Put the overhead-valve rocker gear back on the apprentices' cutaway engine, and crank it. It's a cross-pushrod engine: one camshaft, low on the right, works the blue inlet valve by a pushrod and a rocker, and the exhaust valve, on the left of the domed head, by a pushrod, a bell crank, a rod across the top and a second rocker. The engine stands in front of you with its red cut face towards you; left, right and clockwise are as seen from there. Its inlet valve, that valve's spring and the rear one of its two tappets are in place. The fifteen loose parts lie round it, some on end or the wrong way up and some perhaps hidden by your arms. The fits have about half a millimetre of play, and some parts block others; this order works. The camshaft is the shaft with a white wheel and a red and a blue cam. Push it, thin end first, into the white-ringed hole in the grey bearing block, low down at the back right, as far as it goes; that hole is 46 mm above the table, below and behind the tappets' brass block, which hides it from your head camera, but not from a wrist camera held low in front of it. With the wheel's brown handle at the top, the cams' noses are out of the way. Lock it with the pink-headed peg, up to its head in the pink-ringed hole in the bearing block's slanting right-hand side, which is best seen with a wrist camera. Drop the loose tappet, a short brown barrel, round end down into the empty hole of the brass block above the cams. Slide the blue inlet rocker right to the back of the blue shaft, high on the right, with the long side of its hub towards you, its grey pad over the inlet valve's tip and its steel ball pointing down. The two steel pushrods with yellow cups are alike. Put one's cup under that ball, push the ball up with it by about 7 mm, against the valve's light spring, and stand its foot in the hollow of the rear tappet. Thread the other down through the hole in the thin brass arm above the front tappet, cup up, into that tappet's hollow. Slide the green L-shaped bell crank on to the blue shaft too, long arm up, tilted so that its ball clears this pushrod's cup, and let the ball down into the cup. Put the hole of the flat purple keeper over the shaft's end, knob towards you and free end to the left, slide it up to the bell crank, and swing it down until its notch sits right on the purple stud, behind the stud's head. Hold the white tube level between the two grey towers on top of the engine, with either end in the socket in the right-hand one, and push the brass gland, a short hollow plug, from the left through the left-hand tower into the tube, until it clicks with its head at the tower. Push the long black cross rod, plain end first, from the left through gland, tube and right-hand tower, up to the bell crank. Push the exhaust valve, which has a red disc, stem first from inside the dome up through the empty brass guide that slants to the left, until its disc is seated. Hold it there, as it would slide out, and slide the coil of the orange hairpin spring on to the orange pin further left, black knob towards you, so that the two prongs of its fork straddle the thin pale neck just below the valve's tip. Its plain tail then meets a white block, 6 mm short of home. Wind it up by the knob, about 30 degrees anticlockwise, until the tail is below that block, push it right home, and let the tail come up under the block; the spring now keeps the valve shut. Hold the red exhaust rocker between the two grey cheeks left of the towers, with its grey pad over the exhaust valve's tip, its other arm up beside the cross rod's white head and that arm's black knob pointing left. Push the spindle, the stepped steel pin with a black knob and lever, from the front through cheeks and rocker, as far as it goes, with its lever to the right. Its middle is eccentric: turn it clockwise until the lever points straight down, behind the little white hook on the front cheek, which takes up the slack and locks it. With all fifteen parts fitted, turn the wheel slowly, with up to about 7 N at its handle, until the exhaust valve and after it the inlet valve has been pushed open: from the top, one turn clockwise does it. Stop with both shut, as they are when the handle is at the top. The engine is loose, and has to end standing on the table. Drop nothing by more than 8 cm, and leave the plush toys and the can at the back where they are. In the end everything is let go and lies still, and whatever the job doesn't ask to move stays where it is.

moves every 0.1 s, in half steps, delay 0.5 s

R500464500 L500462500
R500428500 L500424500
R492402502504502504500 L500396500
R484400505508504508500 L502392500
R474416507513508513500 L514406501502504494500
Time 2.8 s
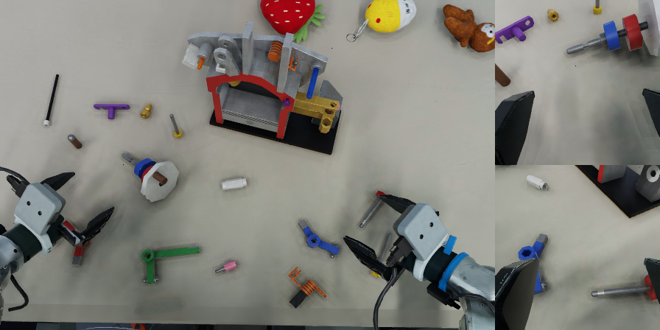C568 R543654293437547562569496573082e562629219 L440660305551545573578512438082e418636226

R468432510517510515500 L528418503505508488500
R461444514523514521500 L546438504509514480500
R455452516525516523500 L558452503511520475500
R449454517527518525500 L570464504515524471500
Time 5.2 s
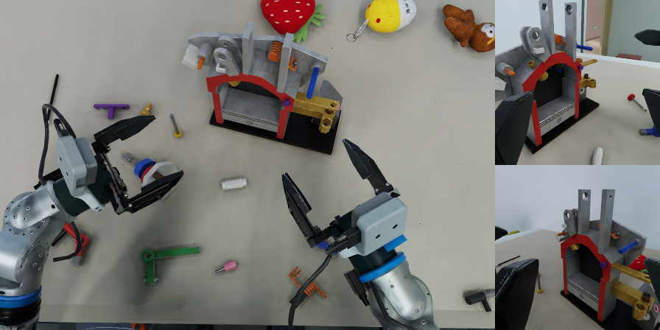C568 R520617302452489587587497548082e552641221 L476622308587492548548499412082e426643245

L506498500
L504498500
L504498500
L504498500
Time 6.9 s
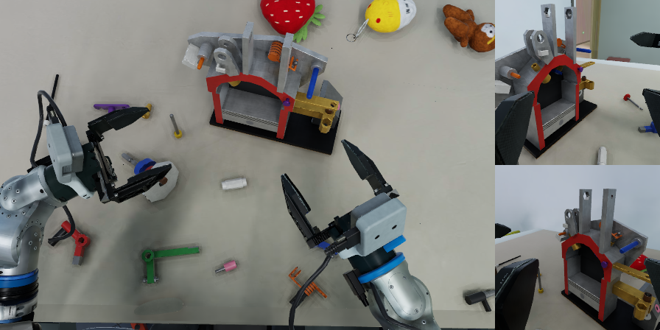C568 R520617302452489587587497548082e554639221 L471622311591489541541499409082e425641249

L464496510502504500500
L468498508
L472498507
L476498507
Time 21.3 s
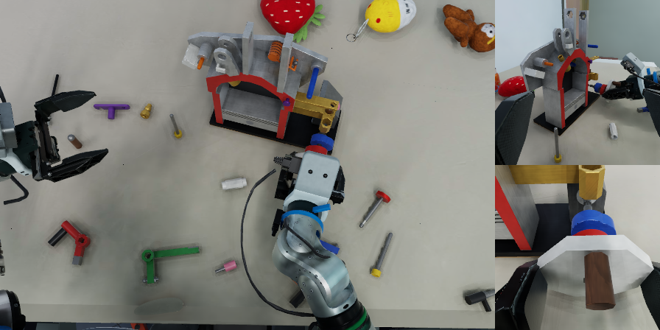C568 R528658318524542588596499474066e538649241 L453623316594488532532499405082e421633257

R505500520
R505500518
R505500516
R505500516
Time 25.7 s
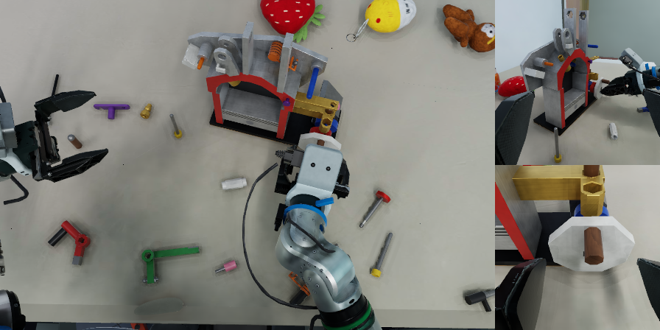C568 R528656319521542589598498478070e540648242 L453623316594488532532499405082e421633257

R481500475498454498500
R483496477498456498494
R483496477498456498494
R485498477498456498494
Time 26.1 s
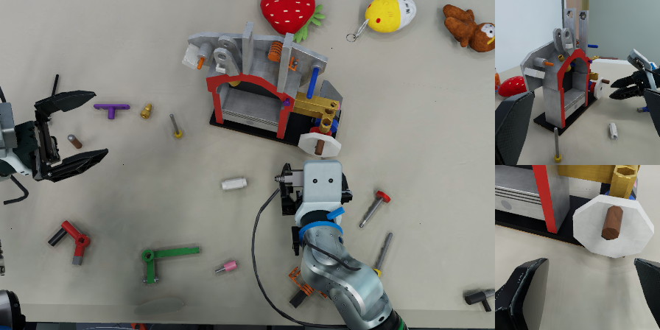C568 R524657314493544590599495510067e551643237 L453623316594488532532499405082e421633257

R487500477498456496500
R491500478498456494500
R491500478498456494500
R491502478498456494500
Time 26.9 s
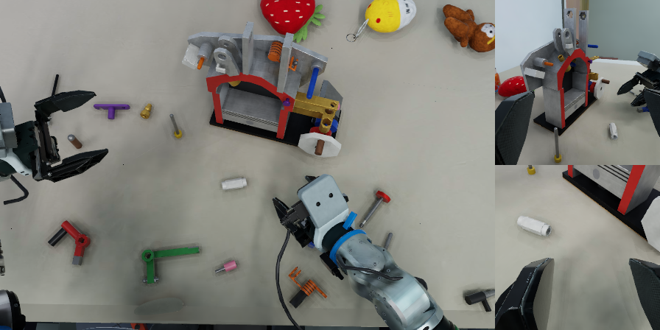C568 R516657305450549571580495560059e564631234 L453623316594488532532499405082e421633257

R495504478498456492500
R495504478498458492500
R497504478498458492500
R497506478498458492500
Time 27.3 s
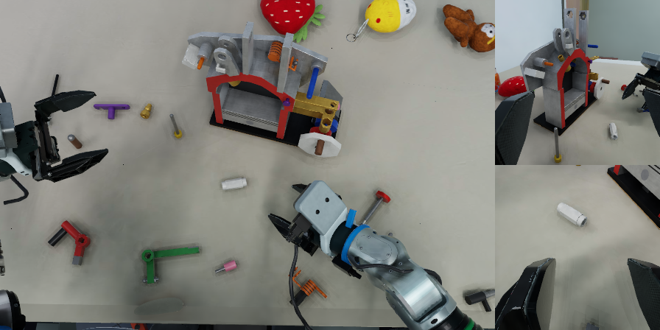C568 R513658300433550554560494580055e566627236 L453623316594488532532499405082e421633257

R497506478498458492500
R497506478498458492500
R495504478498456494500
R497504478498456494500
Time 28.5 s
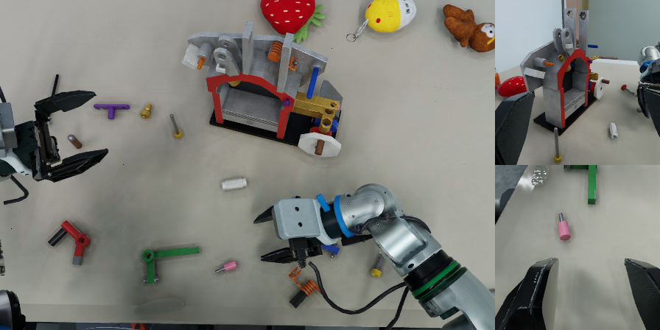C568 R504659284420558482477498597052e564626252 L453623316594488532532499405082e421633257

R502498498502482496500
R502498504502490498500
R504498508
R506496510e504488506
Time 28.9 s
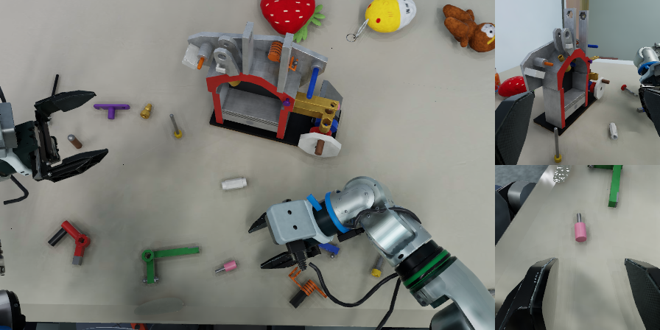C568 R503660282423558473466499594052e562626254 L453623316594488532532499405082e421633257

R507496512e504488506
R505494512
R505494514500506500500
R503494512
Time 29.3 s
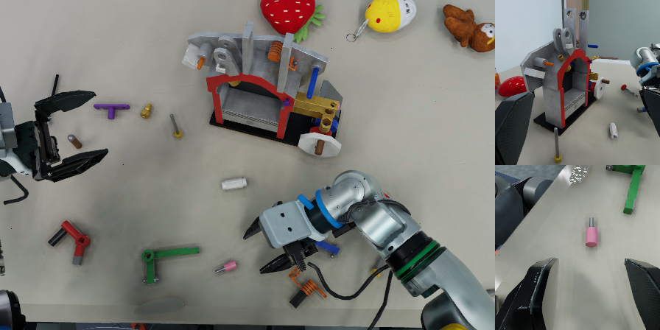C568 R502660280427559464456500590052e561626257 L453623316594488532532499405082e421633257

R502496508
R502498504
R502498504
hold
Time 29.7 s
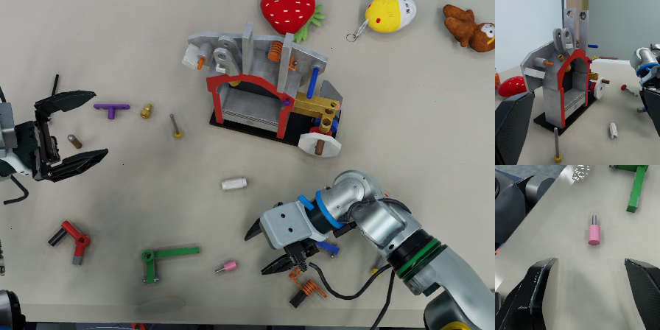C568 R502660280428559464455500589052e561625258 L453623316594488532532499405082e421633257

hold
hold
hold
R484512493500504500477
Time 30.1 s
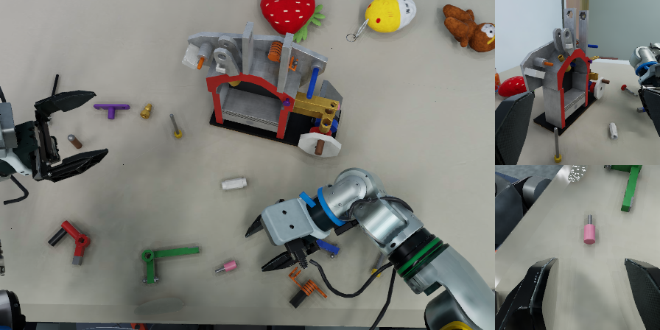C568 R503660281427559465457500590052e561625258 L453623316594488532532499405082e421633257

R471522487500506500477
R469526484500504500488
R471524485500502500500
R475520487
R479518487500502500500
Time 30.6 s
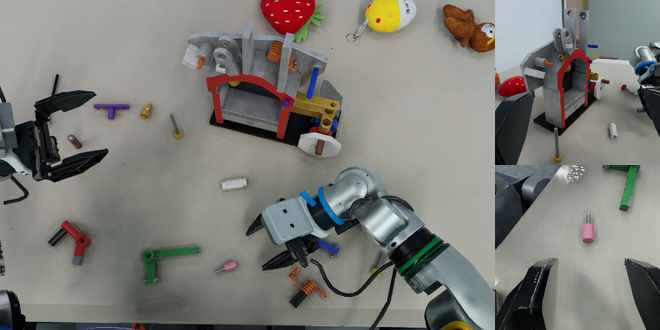C568 R502660281427559467458500591042e561626258 L453623316594488532532499405082e421633257

R483516487
R483514489
R483514489
R485514489
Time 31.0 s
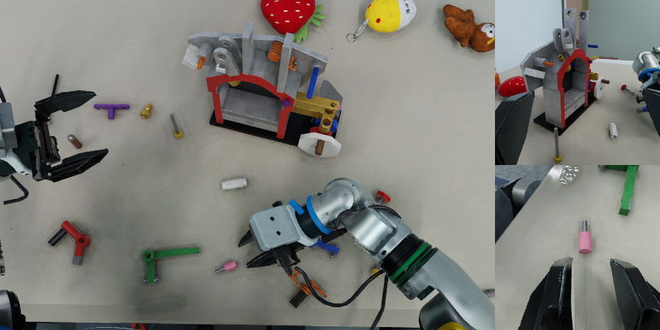C568 R497663280426559469461500592030e560628257 L453623316594488532532499405082e421633257

R485514489
R490510491
R494508490500498500470
R496506492500498500470
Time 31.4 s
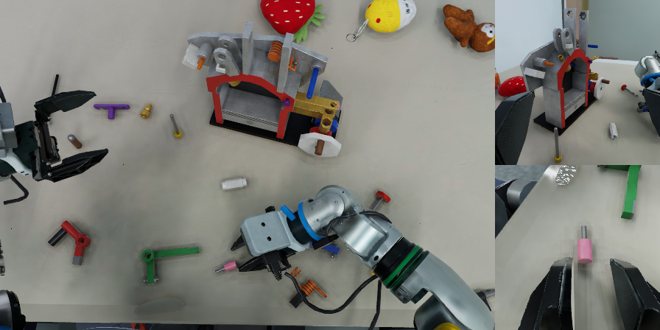C568 R495665279425559470462499593030e559629257 L453623316594488532532499405082e421633257

R496504492500498500484
R496504492500498500489
R496502492500498500489
R498502494498498500489
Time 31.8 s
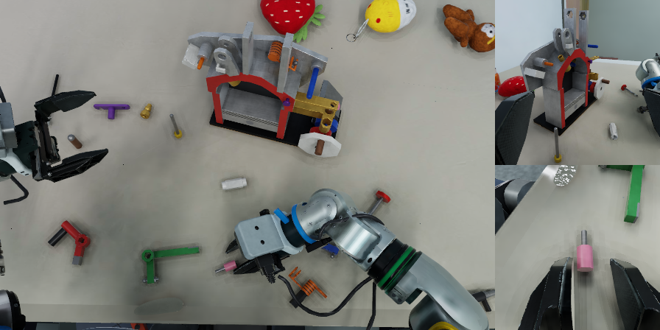C568 R494667278425559470462499593023e558630257 L453623316594488532532499405082e421633257

R500502496
hold
hold
hold
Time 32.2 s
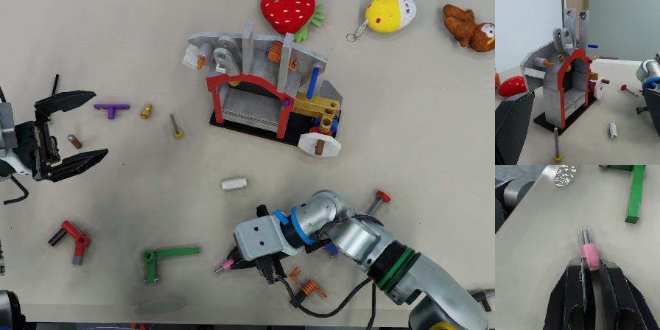C568 R493667278425559470462499593012e558630257 L453623316594488532532499405082e421633257

R508476504
R514450507502500498490
R533440520510502498490
R546442534518502495490
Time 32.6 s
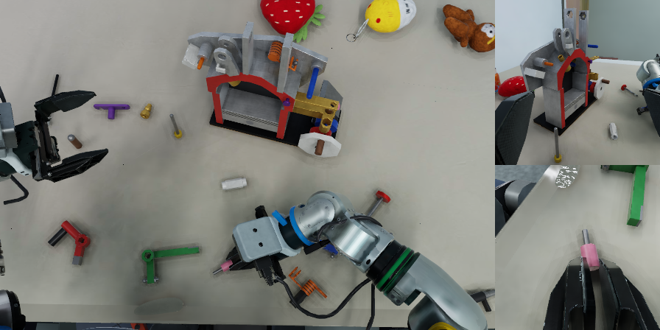C568 R493667277425559470462499592012e558630257 L453623316594488532532499405082e421633257

R554454537520504495490
R554456541522502495490
R558460543524502493490
R562462547526504491490
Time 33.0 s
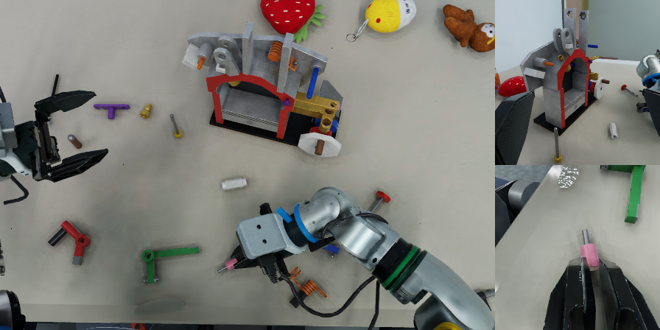C568 R496662279426561471462499593012e560627257 L453623316594488532532499405082e421633257

R546470536520504493490
R546470538520502493490
R554468543524504493490
R569464551527506489490
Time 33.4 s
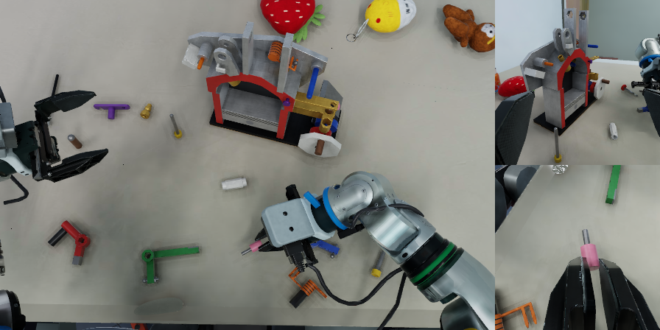C568 R505657284429567478464492593012e564621256 L453623316594488532532499405082e421633257

R550470538522504493490e510464496
R548472540522504491490e508466500
R552472543522504491490
R561472549526506491490
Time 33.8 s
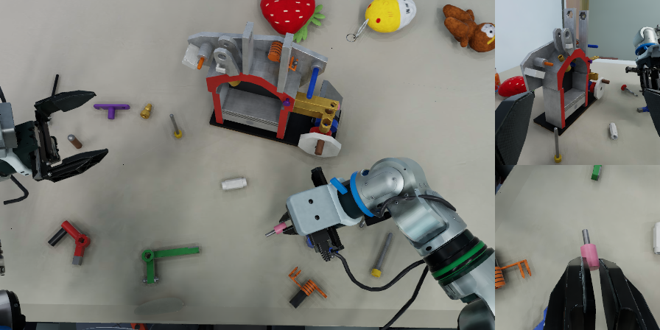C568 R514652290433573487465484592012e567617254 L453623316594488532532499405082e421633257

R565472557529506487490
R565470565533508484490
R553472559529506487490
R547480562531506484490
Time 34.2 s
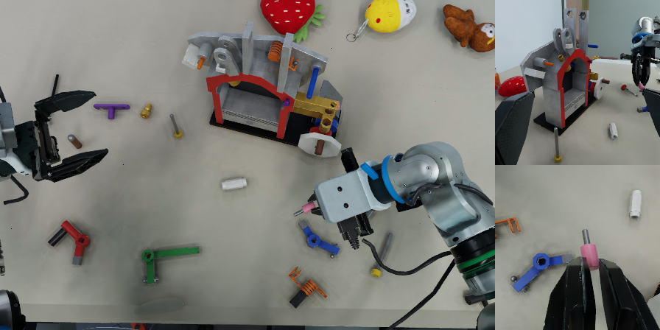C568 R524648296438578498466475591012e568611253 L453623316594488532532499405082e421633257

R546482570535508482490e495488516
R533484554529506489490e497486512
R529492557529506487490
R529496567533508482490
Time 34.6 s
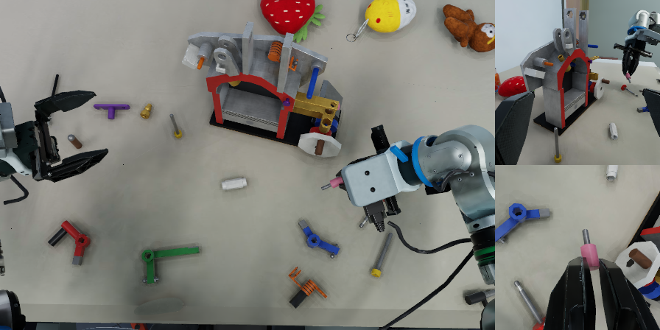C568 R535645307445583514466463587012e568609255 L453623316594488532532499405082e421633257

R523492557527508487490
R523494557529508487490
R521494563531508486490
R517492557529506487490
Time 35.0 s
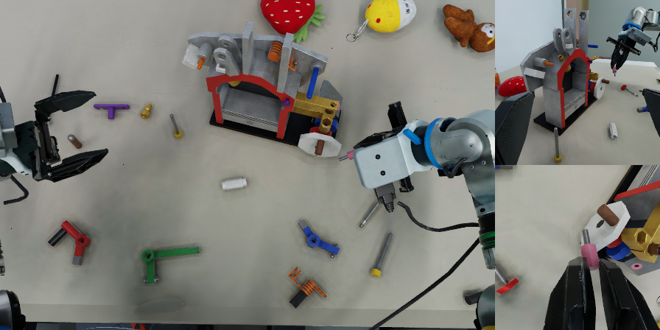C568 R541644316453584528465453581012e567609258 L453623316594488532532499405082e421633257

R517492551525506487490
R512492545523504489490
R508490544522504491490
R510490538520504493490
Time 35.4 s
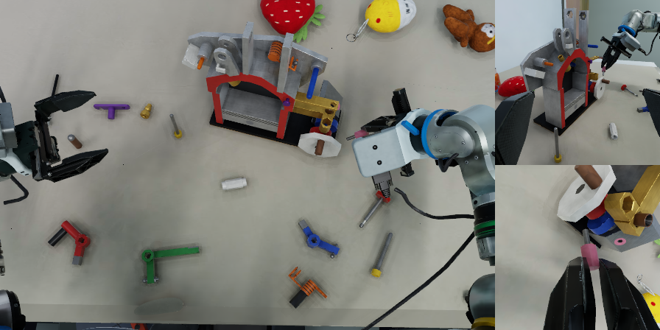C568 R544645325461582542464445575012e566609260 L453623316594488532532499405082e421633257

R503492528514504495490
R497494522510502498490
R493494518508502500490
R493494516508502500490
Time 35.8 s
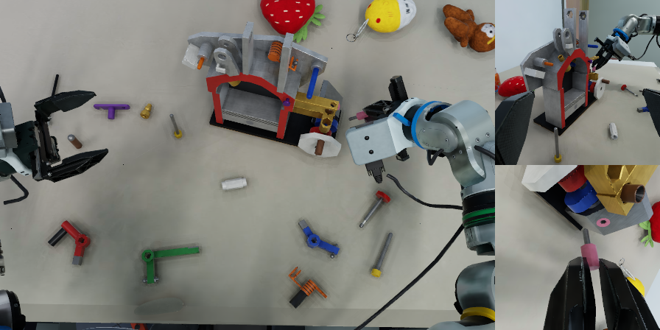C568 R546646333469579553461438568012e564610263 L453623316594488532532499405082e421633257

R493494516508502500490
R493494514508500500490
R495492510506500500490
R500490508
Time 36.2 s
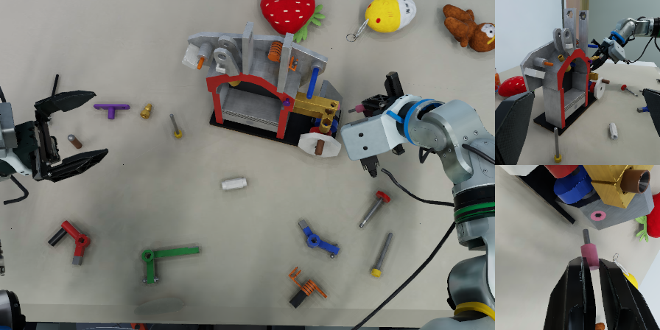C568 R545648336471576558459436565012e563612264 L453623316594488532532499405082e421633257

R500488506
R498488506
R498488506
R498488506
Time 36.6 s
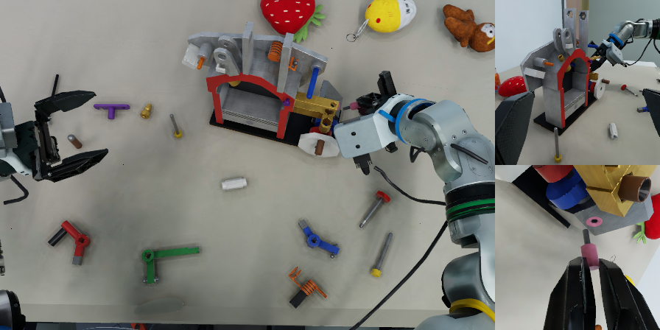C568 R544649338472575560459435564012e562612265 L453623316594488532532499405082e421633257

R498488506
R498488504
R500492502
R500496502
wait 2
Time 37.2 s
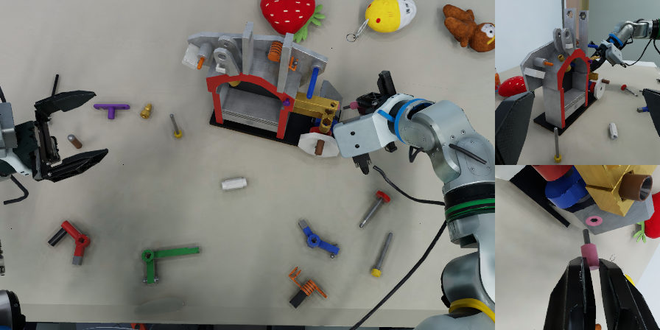C568 R544649338473575560459434564012e562612265 L453623316594488532532499405082e421633257

hold
hold
R496504500
R490508502
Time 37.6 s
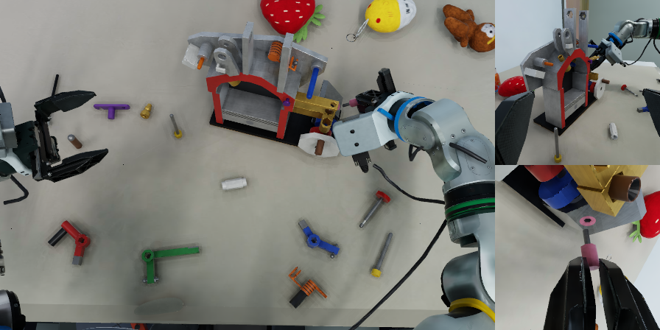C568 R544648339472574561459433563012e562612265 L453623316594488532532499405082e421633257

R488508503
R492508498
R494508498
R492510496
R494512498
R492514498
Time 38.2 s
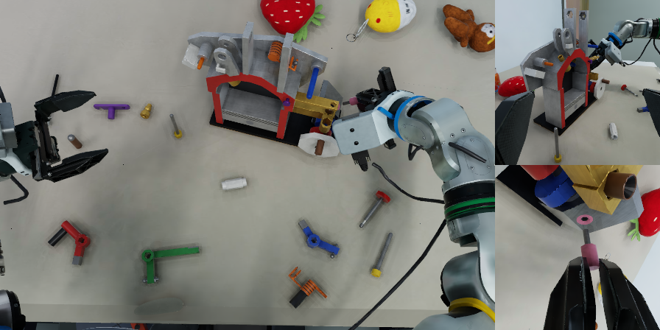C568 R544648339473574562460433563012e562612265 L453623316594488532532499405082e421633257

R494514498
R498512496
R498510494
R496508492
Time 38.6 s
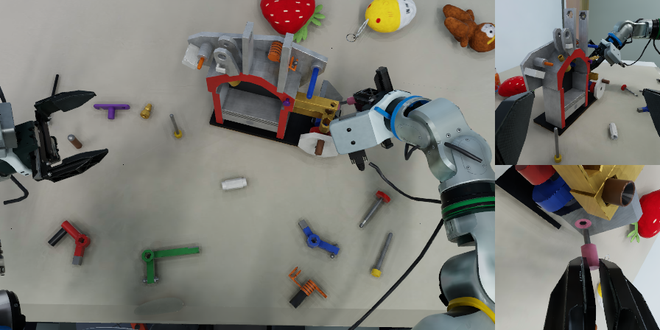C568 R543648339473574562460433562011e561613265 L453623316594488532532499405082e421633257

R494504492
R494502494
R494502496
R496502500
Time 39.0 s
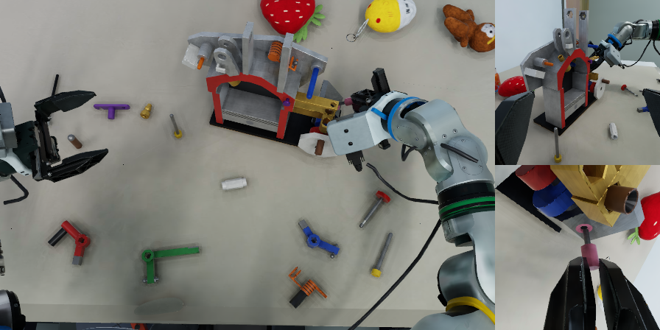C568 R542649340473574562460433562011e561613265 L453623316594488532532499405082e421633257

R496502502
R498502504
R498504504
R498506502
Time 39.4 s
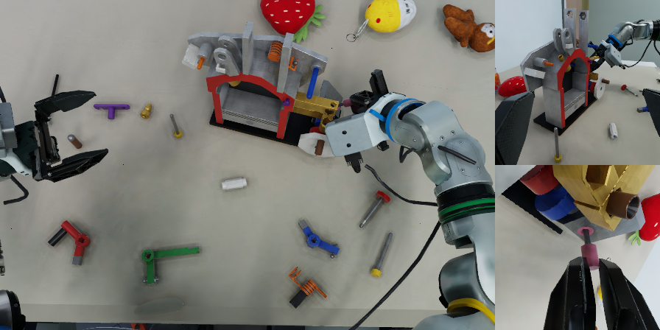C568 R542649339473574562460433562011e561613265 L453623316594488532532499405082e421633257

R498506502
R498508500
R498510498
R498510496
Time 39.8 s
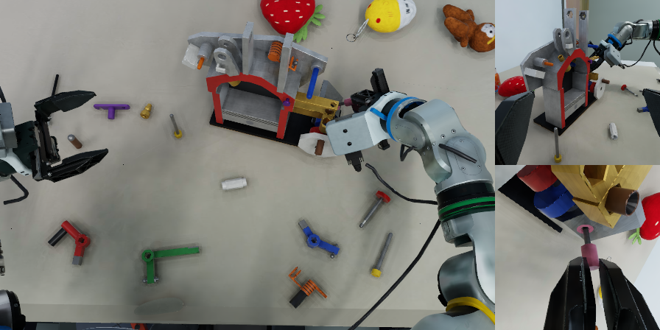C568 R542649339473574561460433563011e561613266 L453623316594488532532499405082e421633257

R496508496
R494506494
R492508496
R490510499
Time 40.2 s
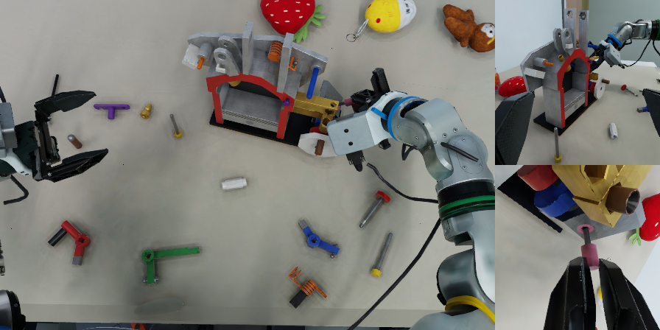C568 R542649339472574561460433563011e561613266 L453623316594488532532499405082e421633257

R490510499
R488512501
R488512501
R488510501
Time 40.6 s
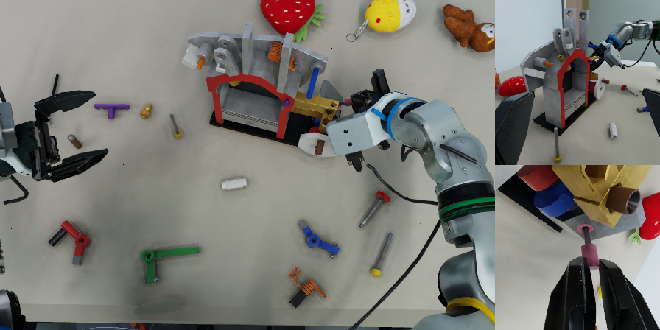C568 R542649339473574562460433562011e561613265 L453623316594488532532499405082e421633257

R486510499
R486510499
R486510499
R486510499
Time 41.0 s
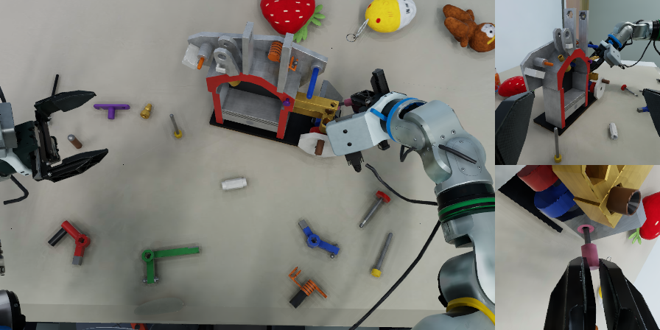C568 R542649339473574562460433563011e561613265 L453623316594488532532499405082e421633257

R486510499
R486510499
R486510499
R486510499
R486510499
R486510499
R486510499
R492504496
R498498494
R502494494
R510490494
R510492496
R504496498
hold
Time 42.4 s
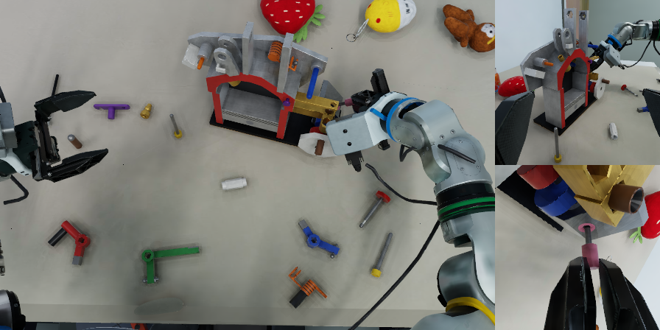C568 R542649339474574562460433563011e561613265 L453623316594488532532499405082e421633257

hold
hold
hold
R498504498500500506490
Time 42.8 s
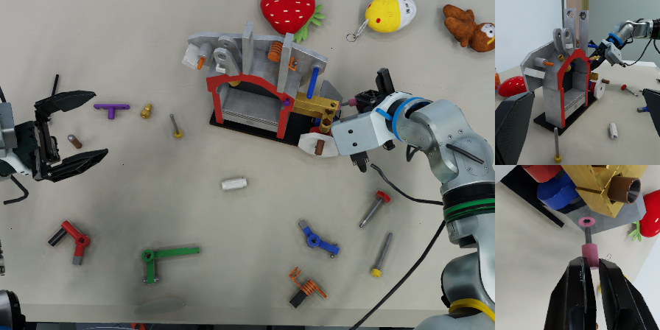C568 R544648339473574561460433563011e562612265 L453623316594488532532499405082e421633257

R496506498502498510490
R496506498502498508490
R498506498
R494506500
R494508500
R492510500
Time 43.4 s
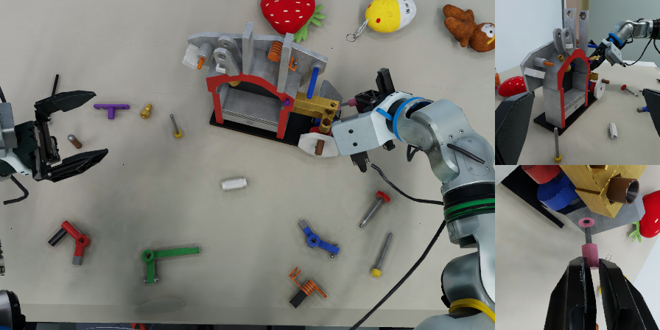C568 R543648339471573562461432562011e562613265 L453623316594488532532499405082e421633257

R492512500
R496512496
R498512494
R498510492
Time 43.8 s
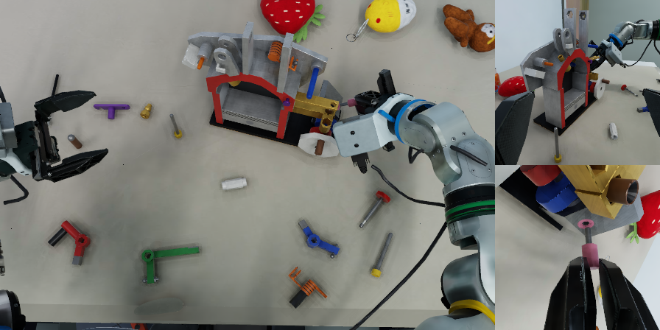C568 R543648339470572562462431562011e562613265 L453623316594488532532499405082e421633257

R496506494
R496502494
R494500496
R494502498
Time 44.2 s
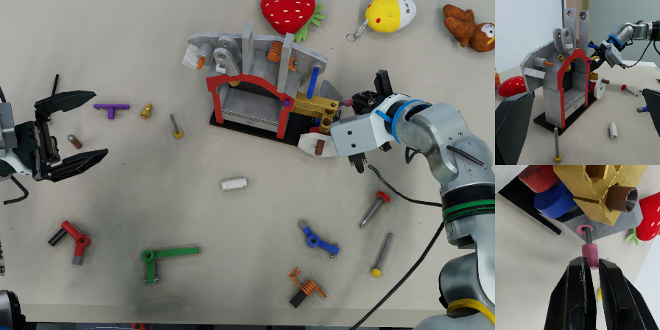C568 R542649339469572562462431562011e562613265 L453623316594488532532499405082e421633257

R496502500
R496502502
R496502506
R498506504
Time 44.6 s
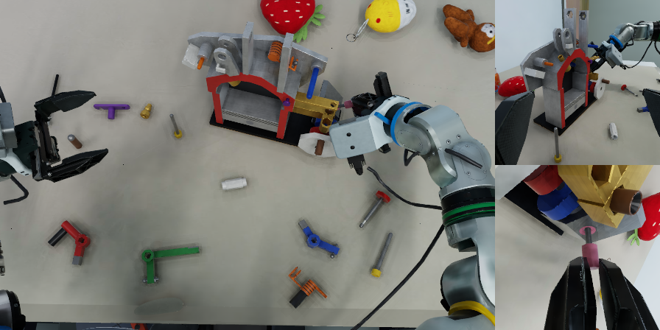C568 R542649338470572562462431562011e562614264 L453623316594488532532499405082e421633257

R500508502
R500510498
R500510498
R498510496
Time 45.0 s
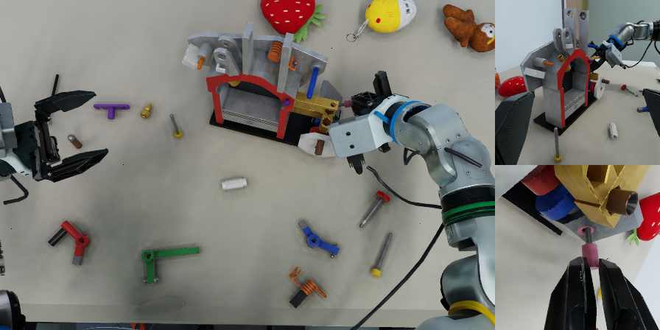C568 R542648339470572562463431562011e562613265 L453623316594488532532499405082e421633257

R500510494
R498508494
R496506494
R494506496
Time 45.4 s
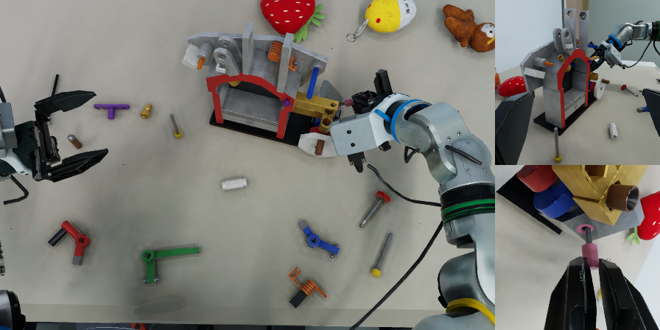C568 R542649339470572562463431562011e561613265 L453623316594488532532499405082e421633257

R492506496
R490508499
R488510499
R488510499
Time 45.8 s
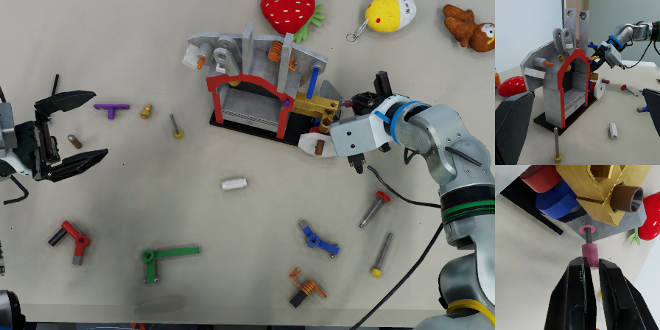C568 R542649339470572562463431562011e562614265 L453623316594488532532499405082e421633257

R488508499
R488508499
R488506499
R490506499
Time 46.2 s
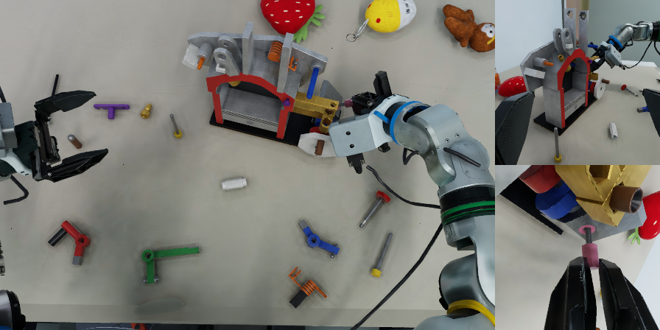C568 R542649339470572563463431562011e562614265 L453623316594488532532499405082e421633257

R490506497
R492504496
R492504496
R494502496
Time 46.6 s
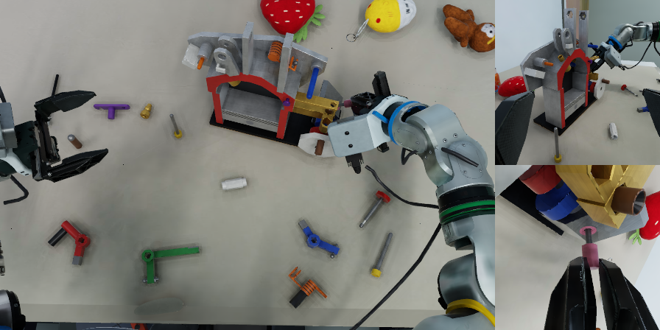C568 R542650339471572562463431562011e561614265 L453623316594488532532499405082e421633257

R494502498
R496502498
hold
hold
